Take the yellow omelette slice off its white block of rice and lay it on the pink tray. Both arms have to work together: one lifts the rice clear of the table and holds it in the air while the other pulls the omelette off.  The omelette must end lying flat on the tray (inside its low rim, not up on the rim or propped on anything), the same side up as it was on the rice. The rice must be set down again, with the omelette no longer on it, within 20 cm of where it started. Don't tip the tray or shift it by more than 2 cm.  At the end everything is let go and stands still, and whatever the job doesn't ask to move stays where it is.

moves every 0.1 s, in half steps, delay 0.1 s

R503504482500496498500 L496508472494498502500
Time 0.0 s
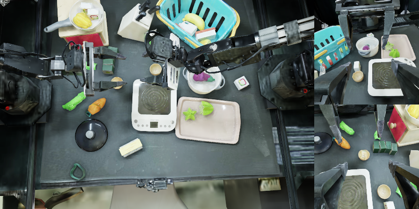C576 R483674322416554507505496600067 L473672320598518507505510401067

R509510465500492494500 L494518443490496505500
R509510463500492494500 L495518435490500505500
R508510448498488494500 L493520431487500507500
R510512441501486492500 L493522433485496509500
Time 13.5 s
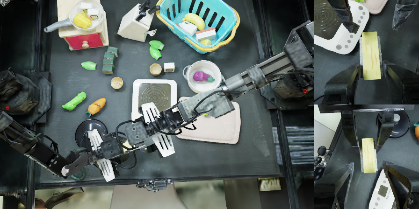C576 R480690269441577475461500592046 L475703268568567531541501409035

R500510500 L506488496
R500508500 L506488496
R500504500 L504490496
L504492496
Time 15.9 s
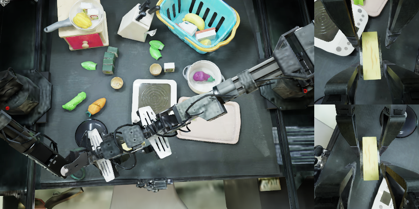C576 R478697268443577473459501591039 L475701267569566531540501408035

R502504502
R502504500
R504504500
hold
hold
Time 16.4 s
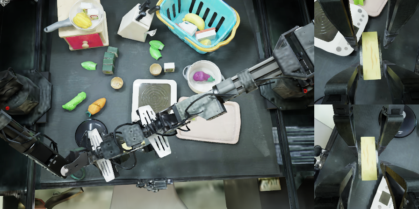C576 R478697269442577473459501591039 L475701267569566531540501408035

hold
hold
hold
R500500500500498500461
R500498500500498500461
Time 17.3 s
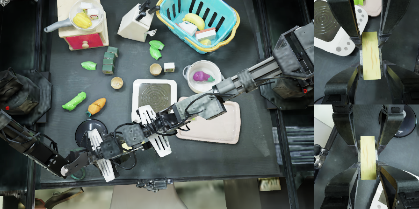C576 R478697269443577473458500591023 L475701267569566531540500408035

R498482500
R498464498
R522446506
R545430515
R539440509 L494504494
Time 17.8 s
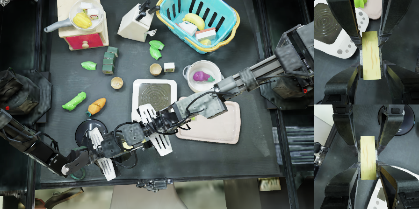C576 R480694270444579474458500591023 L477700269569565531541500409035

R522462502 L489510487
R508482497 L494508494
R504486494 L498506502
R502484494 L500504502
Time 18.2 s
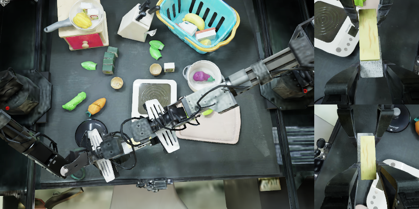C576 R484690272444578474458500591023 L475700267569566530540500409035

R502482494
R502486494
R502492496
hold
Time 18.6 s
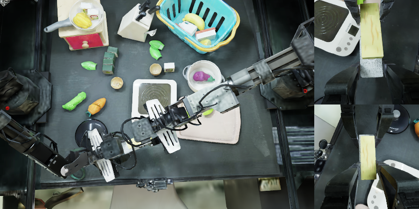C576 R484688271443578473458500591023 L475701267569566531540500409035

hold
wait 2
R527500508496498502490 L498504498
R557502514492498501490 L498506498
R557500514490498501490 L496508498
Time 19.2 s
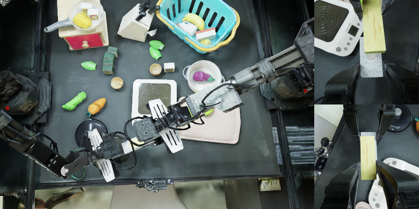C576 R486688271443577473458501591023 L475701267569566531540500409035

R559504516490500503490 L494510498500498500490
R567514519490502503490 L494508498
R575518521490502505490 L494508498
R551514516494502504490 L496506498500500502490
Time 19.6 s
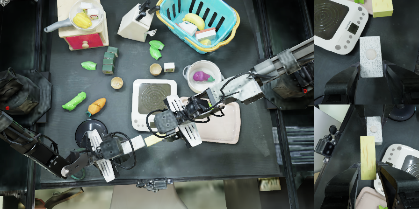C576 R499688274441574467457506590023 L475703267568566531541500409035

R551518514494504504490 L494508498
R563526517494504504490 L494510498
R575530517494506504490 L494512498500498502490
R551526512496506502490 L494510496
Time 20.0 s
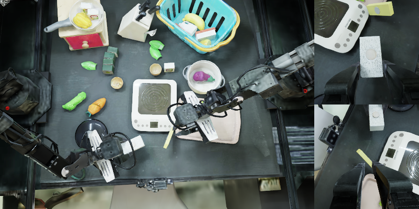C576 R508690276438570465458509590010 L474704267568567531542500409035

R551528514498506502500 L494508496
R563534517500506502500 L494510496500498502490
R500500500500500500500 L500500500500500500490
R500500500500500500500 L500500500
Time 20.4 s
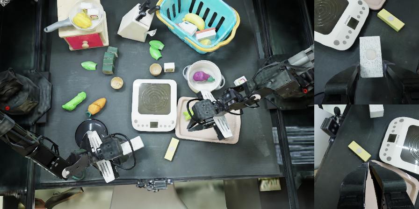C576 R519692278435567465461511592000 L474706267567567532542500409035

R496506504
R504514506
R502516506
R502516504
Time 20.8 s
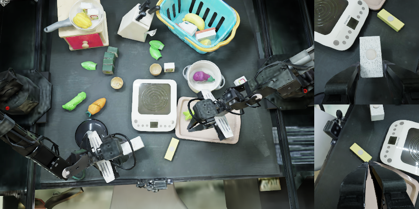C576 R519691278434566464461511591000 L474706267567567531542500409035

R502516504
R500516504
R492526495511488493540 L498504498
R485538487519474489540 L496508498500498502490
R475538482521466487539 L494514496
R471532482517466487520 L492518495500498504490
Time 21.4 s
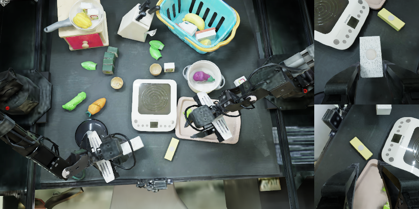C576 R518695277441572463451505587035 L473706267567567532543500410035

R471534482513464489508 L492520495
R473534482511462491500 L494522496498496504490
R473534484507460490500 L494524494
R475534484507460490500 L494526496498496504490
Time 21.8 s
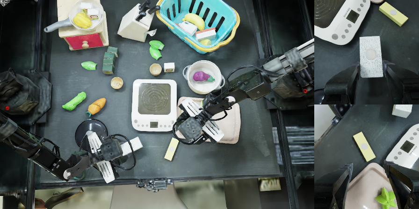C576 R515702273456579458431500573049 L472710266565569532544500410035

R477530486505464492500 L496524494
R481526487502468496500 L498522494500496502490
R483520489500472496500 L498518494
R486508493498484498500 L500510494
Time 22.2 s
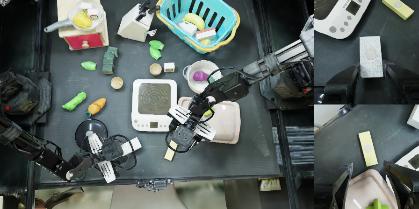C576 R512708271469583453416500555049 L471714266563570534546501411035

R486506495498488500500 L504506494
R488508493498486500500 L504506494498498500490
R486510495498484500500 L504506494
R486508495498484500500 L505508492
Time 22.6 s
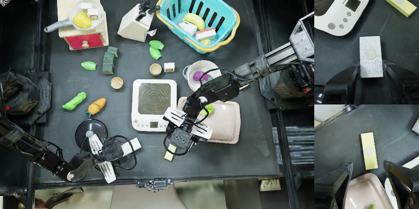C576 R511710270474583450412501547049 L471716266563570534546501411035

R486510495498486500500 L504508494
R488504495498490500500 L504506494
R490500497 L504502496
R490494499 L504500496
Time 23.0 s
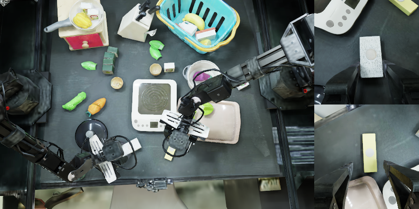C576 R510713269479583448408501539049 L471717266563570534547501412035

R492496499 L504500496
R492494501 L502500496
R494494500 L502500496
R494496502 L502500496
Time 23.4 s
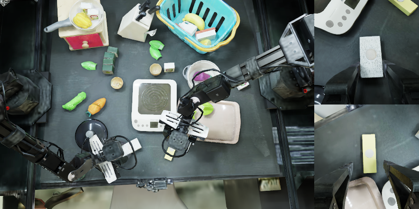C576 R510713269480583448408501538049 L471717266563570534547501412035

R496496500 L502500496
hold
hold
hold
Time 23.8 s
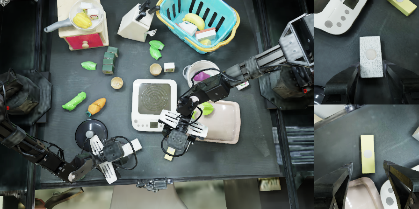C576 R509712269479583448408501538049 L471717266563570534547500412035

hold
R500500500498500500492 L500502500500500502518
R500500500498500500492 L500502500500500502518
R500500500500500500495 L500500500500500500515
hold
L502498504
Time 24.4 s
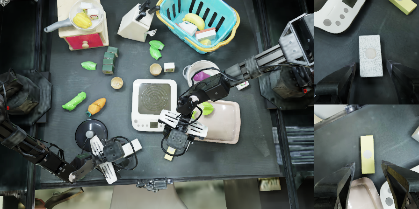C576 R509712269479582447408501538042 L471718265562571533547500412052

hold
hold
R498512494498498502500 L496478500
R495524488496498502500 L494460498500500496500
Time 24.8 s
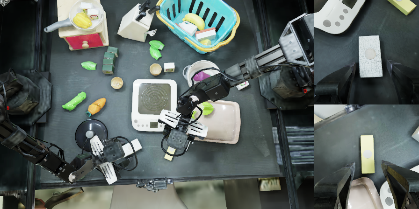C576 R509712269479582447407501538042 L471717265563571533547500412052

R495528490 L488444493496502494500
R495524492 L485442489496504494500
R496518494 L481452491496504496500
R498512494 L486470495
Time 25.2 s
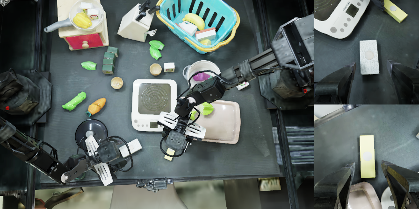C576 R508717268479581446407502538042 L470709264565569532546498411052

R500504494 L488476497
R500504494 L488478499500500498500
R502504494 L486478495
R502502494 L486480495498502498500
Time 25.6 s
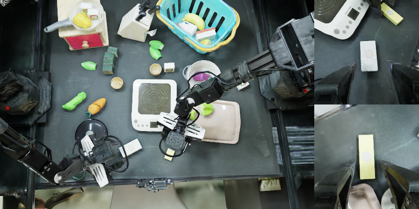C576 R508718268479581446408502538042 L468705263566568532546497411052

R502502494 L488482497
R502502494 L488482497
R502502494 L488484497500502498500
R502502494 L490486497
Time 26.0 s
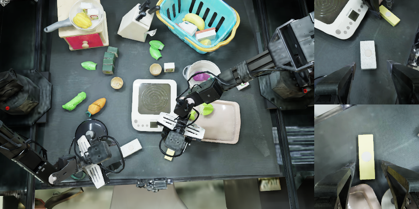C576 R508719268479581446408502538042 L467702263567568531546495411052

R502502496 L492492499
R502500496 L496496500
R502500496 L496498502
L496500502
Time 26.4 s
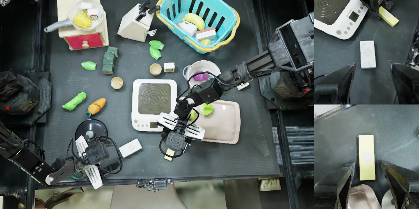C576 R508719268479581446407501538042 L466700262567567531546495411052

hold
hold
hold
hold
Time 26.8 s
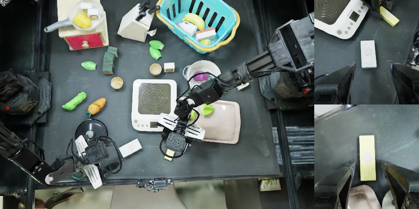C576 R508719267479581445407501538042 L466700263567567531545495411052

hold
hold
R500500500500500500460 L500500498498500500494
R500500500500500500460 L500500498498500500494
R500500500500500500472
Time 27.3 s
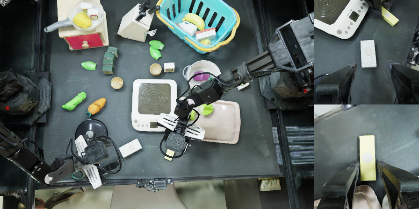C576 R508719267479581445407501538026 L466700263568567530545495411048

R500500500500500500477
R500500500500500500477
R500500500500500500477
R500474500501500508490 L506482506491498489500
R500446500505502516490 L509466513484496477500
R498430502510502529490 L511460517476494472500
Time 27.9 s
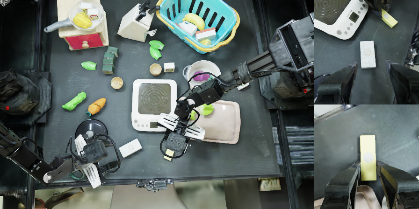C576 R508717267477581446407499538024 L466699263570566528545490412046

R500428504513504537490 L511462519474492472500
R499438508517504541490 L511464517472492474500
R497442512519504541490 L513466519472492474500
R497446518519504541490 L515466521472492474500
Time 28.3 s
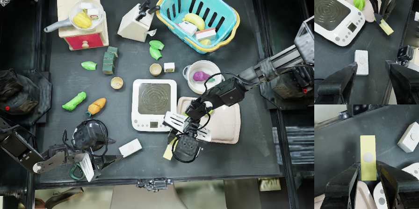C576 R507707268459579454411476538024 L467691265580557521546466418046

R495446520517504541490 L514466523472490476500
R492450525517504541490 L516470527472490476500
R494452528517504541490 L516472527474490476500
R492454529517506541490 L518474531474490476500
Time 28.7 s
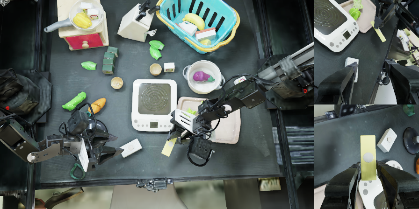C576 R506698271440571463420451534024 L469685268587547515543443430046

R492456531517506541490 L520476534474488476500
R492460533517506541490 L519480536474488476500
R491460537519506541490 L521482538476488476500
R489462537519506541490 L521484540476488476500
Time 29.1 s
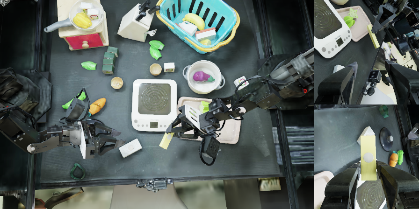C576 R504691276423558472436429529024 L472680273592536513537424447046

R491466539521506542490 L521488542476488476500
R489468541521508542490 L523492544476486476500
R491468541521506540490 L523496544476486476500
R491474541521506538490 L523500544476488476500
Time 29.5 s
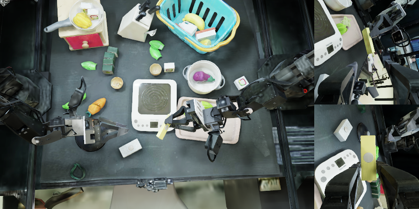C576 R502685281411542481454414523024 L475676278596525514529411464046

R491480543523506538490 L523502544478490476500
R491482543521508536490 L519504539480492478500
R491486539520508532490 L515504535481494483500
R493490538516506525490 L514506529485494485500
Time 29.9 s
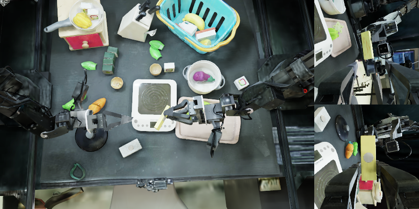C576 R500679288403520488478403511024 L479674285598511517514402485046

R496496526509504515490 L511508521495496492500
R498498522507504511490 L507510517496496494500
R498500522509504511490 L507510519494496496500
R498500524509504513490 L507510521492496493500
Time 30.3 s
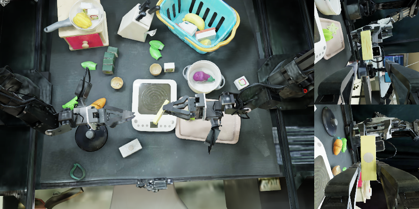C576 R499677291401511491488401507024 L480674288598506517507401492046

R496498524509504513490 L508508523492496493500
R498498524509502513490 L509510521492496493500
R499498520507502511490 L507510519494498496500
R501502516504502506490 L503510514
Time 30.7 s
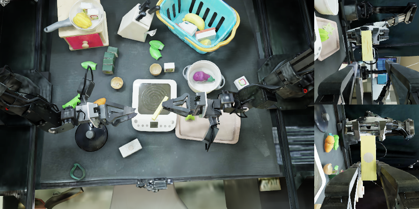C576 R499675293400504493496400502024 L481673290598502518502400500046

R501506510 L501512512
R501508510 L501512510
R501508510 L501512510
R503506508 L499512510
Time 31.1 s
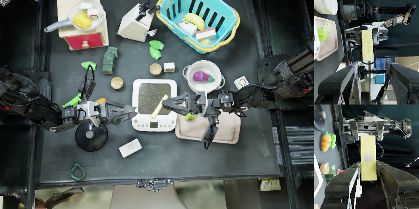C576 R498675294400501494499400500024 L481673290599500517500400502046

R503504508 L499512510
R502504504 L501508508
L502506504
L500504502
